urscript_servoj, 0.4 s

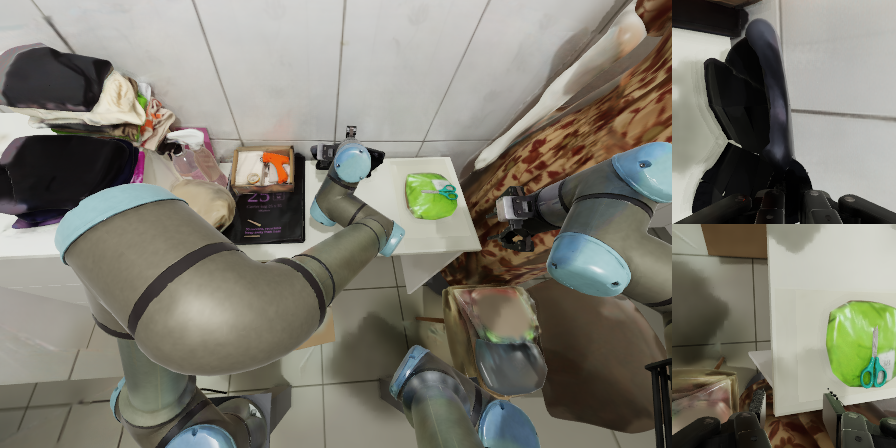R joints 52 -113 122 -111 -81 56, 399 -361 263, 26 0 -96, 96 -4 26, 46. L joints 48 -58 98 -176 -63 67, 738 -53 186, 78 -9 -62, 61 -7 79, 10. Camera 144 48 798, 46 -6 -89, -6 -100 3
servoj([0.9088, -1.9777, 2.1303, -1.9350, -1.4191, 0.9751]) # right
rq_move(122) # right
servoj([0.8372, -1.0208, 1.7109, -3.0648, -1.1080, 1.1672]) # left
rq_move(225) # left

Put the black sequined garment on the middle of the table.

rq_move(123) # right
servoj([0.8165, -1.0152, 1.7840, -3.1506, -1.0954, 1.1630]) # left
rq_move(255) # left
